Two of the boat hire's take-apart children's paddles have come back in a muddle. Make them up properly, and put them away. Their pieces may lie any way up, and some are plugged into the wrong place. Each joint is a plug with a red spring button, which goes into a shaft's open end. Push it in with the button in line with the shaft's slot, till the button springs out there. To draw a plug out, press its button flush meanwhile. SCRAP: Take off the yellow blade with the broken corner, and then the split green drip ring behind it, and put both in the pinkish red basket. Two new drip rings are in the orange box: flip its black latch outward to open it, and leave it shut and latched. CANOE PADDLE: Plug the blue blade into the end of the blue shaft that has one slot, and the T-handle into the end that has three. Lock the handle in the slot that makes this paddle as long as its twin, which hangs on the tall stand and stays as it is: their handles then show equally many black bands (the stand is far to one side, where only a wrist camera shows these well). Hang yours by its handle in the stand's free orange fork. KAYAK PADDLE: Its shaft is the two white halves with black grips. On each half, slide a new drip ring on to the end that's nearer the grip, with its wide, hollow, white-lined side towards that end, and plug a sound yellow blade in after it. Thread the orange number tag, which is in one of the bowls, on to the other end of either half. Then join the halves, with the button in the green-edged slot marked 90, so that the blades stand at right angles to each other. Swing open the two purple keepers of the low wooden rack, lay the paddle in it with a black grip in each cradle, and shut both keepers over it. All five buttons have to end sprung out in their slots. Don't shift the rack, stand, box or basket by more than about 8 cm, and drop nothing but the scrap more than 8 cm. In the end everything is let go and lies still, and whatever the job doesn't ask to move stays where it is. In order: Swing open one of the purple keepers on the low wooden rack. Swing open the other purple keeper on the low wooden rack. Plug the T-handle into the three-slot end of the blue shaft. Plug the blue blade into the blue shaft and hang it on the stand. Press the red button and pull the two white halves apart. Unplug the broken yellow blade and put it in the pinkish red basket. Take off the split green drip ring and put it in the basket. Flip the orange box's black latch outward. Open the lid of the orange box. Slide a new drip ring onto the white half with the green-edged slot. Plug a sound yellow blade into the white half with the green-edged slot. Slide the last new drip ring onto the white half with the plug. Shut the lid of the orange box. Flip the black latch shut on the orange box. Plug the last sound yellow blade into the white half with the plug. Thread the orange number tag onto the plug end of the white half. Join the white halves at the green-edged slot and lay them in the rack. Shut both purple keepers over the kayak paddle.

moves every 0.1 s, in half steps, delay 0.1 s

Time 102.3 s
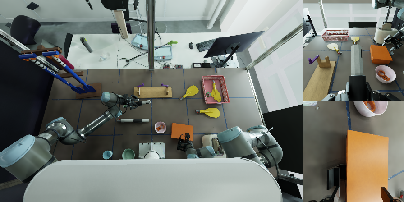C572 R582806258507585552511448585086 L474757329582557500500500400037

R525536544
R517492541
R511452537
R510416535
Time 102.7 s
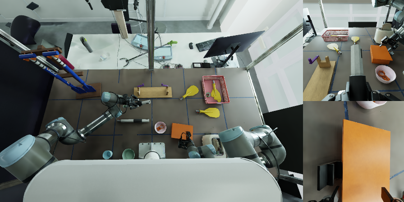C572 R585808263507585552511448585086 L474757329582557500500500400037

R505390534
R507380545
R509378555
R510382567
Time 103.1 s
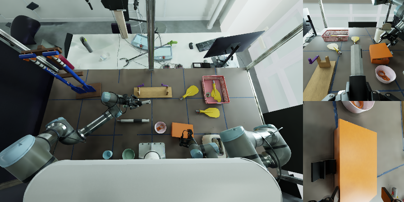C572 R585797266507586551511448585086 L474757329582557500500500400037

R513388579
R514398592
R516406602
R516422612
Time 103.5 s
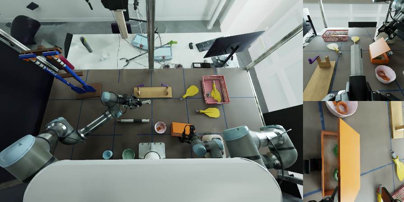C572 R586783276507585551511448585086 L474757329582557500500500400037

R516432619
R516450623
R515464626
R516482619
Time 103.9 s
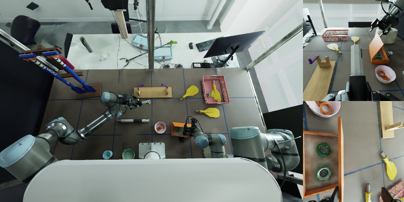C572 R589775289507585551511448585086 L474757329582557500500500400037

R514494613
R512502597
R511508584
R508508566
